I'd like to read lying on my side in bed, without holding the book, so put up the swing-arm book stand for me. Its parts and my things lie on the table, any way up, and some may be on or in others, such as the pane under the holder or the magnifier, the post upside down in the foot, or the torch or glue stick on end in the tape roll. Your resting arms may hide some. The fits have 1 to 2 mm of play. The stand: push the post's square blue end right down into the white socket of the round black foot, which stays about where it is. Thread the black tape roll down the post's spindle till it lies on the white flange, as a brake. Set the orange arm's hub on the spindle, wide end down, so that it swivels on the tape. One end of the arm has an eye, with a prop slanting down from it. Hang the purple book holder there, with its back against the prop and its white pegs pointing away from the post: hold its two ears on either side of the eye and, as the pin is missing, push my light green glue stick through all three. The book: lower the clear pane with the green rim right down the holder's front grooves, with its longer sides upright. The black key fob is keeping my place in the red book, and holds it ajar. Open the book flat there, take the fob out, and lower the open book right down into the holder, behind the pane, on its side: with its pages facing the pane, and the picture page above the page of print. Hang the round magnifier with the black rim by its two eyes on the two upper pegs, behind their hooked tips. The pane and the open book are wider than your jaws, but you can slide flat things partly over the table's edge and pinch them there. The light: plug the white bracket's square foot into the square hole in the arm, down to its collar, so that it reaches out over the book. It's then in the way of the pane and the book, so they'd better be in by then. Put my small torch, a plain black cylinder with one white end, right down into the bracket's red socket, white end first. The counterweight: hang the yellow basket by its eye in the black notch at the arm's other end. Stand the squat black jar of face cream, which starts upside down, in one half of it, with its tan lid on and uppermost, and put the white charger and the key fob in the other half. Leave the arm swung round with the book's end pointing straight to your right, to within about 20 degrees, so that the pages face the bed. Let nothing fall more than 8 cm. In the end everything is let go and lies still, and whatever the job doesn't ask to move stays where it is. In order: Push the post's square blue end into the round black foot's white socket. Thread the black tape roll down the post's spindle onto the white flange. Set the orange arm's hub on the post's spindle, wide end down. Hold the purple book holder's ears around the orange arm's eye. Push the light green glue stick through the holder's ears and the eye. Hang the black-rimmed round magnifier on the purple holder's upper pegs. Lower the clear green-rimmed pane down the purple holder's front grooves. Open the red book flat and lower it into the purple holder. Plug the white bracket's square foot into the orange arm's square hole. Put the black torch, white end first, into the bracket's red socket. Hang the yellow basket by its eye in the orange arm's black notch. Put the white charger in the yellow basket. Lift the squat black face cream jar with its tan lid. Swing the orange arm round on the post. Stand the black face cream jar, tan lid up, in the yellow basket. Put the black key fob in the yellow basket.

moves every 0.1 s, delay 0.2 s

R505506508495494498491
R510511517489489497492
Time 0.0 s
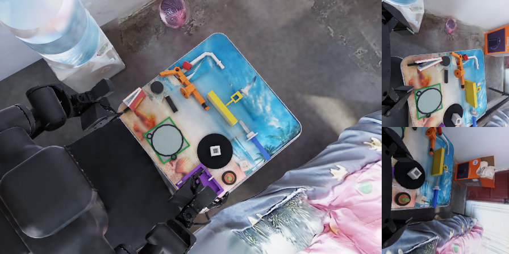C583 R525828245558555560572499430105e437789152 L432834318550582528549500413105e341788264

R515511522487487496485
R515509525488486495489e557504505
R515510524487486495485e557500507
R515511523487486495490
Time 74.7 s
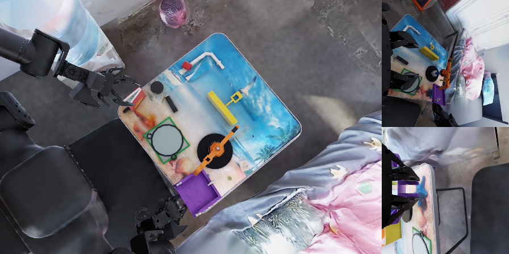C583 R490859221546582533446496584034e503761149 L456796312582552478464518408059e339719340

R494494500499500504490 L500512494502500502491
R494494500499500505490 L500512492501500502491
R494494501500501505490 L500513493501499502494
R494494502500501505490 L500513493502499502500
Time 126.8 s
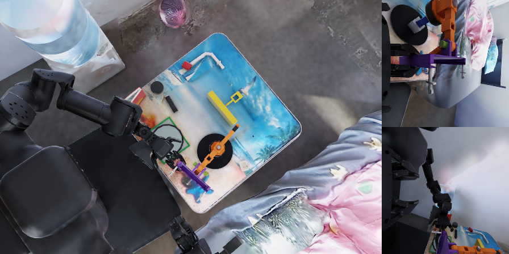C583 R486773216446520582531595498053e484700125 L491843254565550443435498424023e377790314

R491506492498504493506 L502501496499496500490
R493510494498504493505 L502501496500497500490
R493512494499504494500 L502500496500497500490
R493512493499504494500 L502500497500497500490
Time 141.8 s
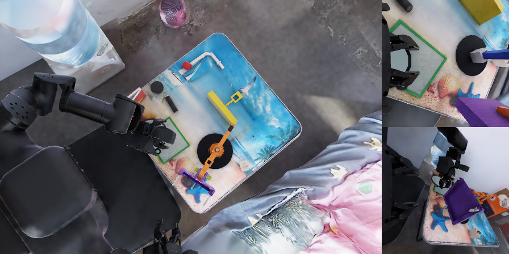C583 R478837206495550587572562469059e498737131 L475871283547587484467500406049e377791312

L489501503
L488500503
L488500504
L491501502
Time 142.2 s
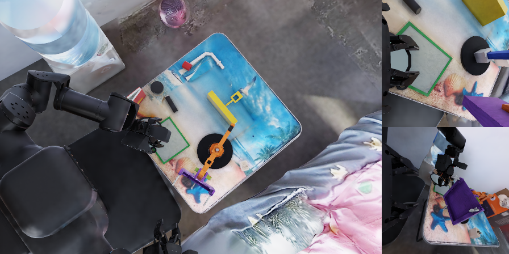C583 R478837206495550587572562469059e498737131 L470871285547587484467500406049e373790314

L491498503
L488494503
L493489503
L499486500
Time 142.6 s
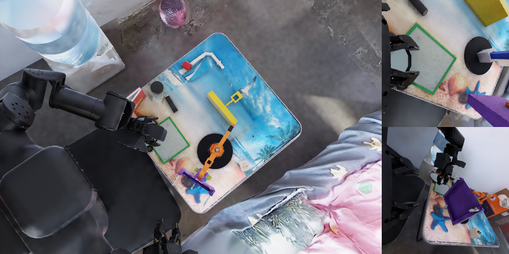C583 R478837206495550587572562469059e498737131 L467870286547587484467500406049e370789315

L502484499
L502484500
L502490501
L502496501
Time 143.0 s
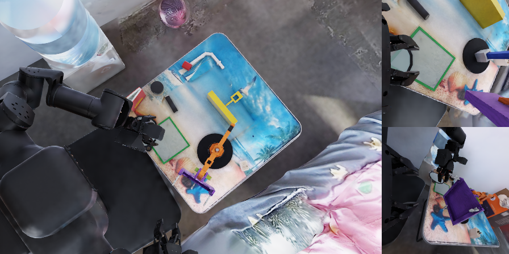C583 R478837206495550587572562469059e498737131 L467865285547587483467500406049e369788316

L500499502
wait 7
L500501498494495499500
L499502495488490497500
L494502496485489496496
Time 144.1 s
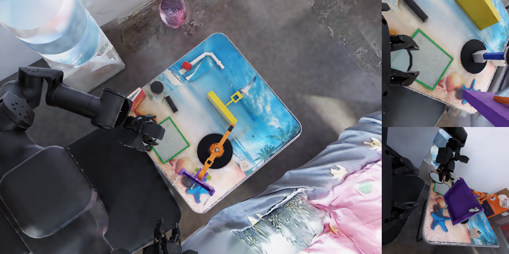C583 R478837206495550587572562469059e498737131 L468863285550585481471495404049e366788315

L490500497485489496500
L489496499486491496494
L487494497487493496500
L489495499491494497500
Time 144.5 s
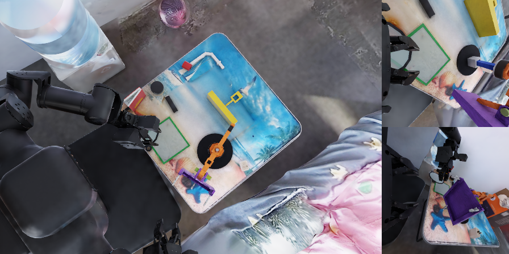C583 R478837206495550587572562469059e498737131 L465862283557577472483478404045e358787312

L489494498491495497500
L489492497490496496500
L487493499490496497500
L491496499493497498500
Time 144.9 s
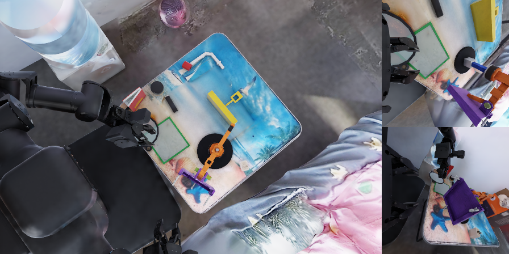C583 R478837206495550587572562469059e498737131 L460859282564568465489464408043e350784311

L491495500493497498495
L488493498491497497495
L486494499491497497500
L489497499493498498500
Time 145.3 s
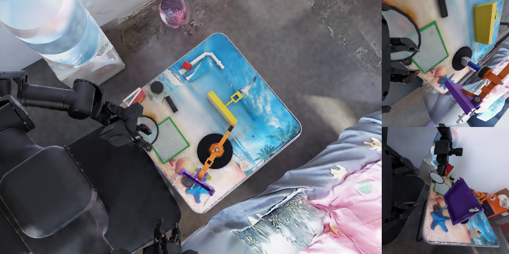C583 R478837206495550587572562469059e498737131 L457856282568561460491453412039e344782311

L489497500492497498500
L487495500490497497500
L485496500490497497500
L489498501493497498500e490497492
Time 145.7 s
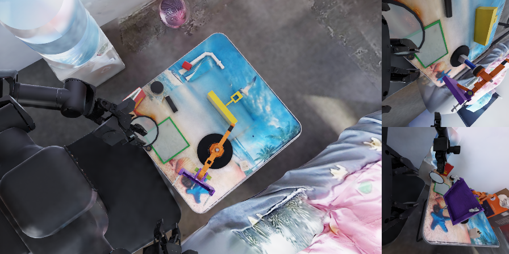C583 R478837206495550587572562469059e498737131 L453853282573552455491443418038e339779310

L489498500492497498495e490497491
L487496500490497497495
L485498501489496498500
L484499501488496498500
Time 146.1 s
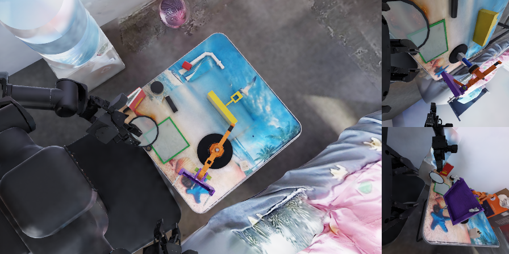C583 R478837206495550587572562469059e498737131 L449851282576544452491434425035e336777308

L484499501488496497500
L486501501490496497500
L487502501489495497500
L486502500486494497500
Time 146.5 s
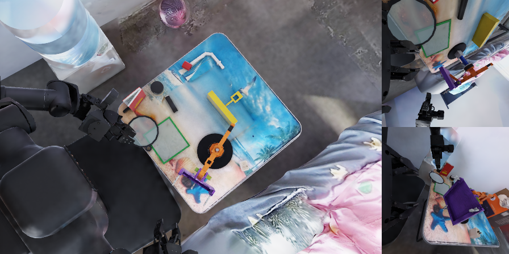C583 R478837206495550587572562469059e498737131 L443850282580533450492423436034e333776306

L488503501489496498500
L488505501489495498500
L488505502487493497500
L489507500491495499500
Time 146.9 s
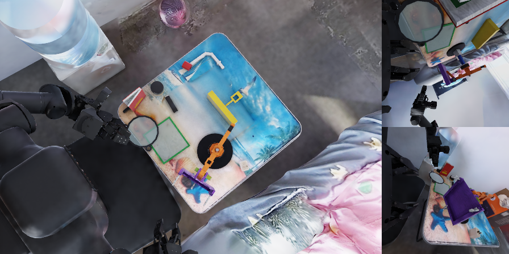C583 R478837206495550587572562469059e498737131 L439849283585520451491414450034e332777302

L490508501491495499500
L490508502487492497500
L491510501490494499500
L492511500492494500500
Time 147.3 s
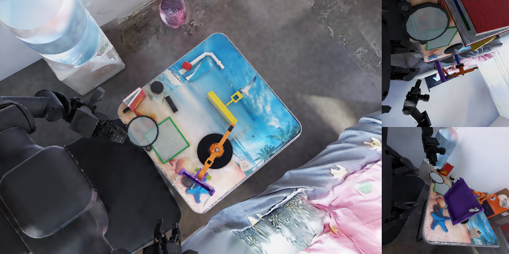C583 R478837206495550587572562469059e498737131 L435851283590509457492407465034e332779298

L492511501490492499500
L492511500490493499500
L493513501492493500500
L495514501492492500500
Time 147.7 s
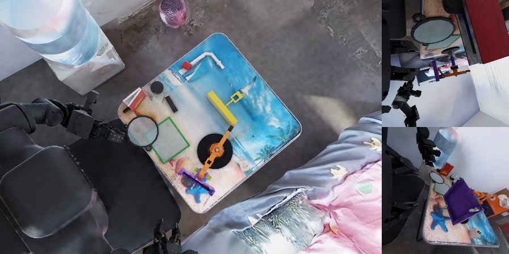C583 R478837206495550587572562469059e498737131 L432855283594502465493403476034e334782292

L495515501491492500500
L497510500495495500500
L498509500496495500500e506506488
L498510500496494500500
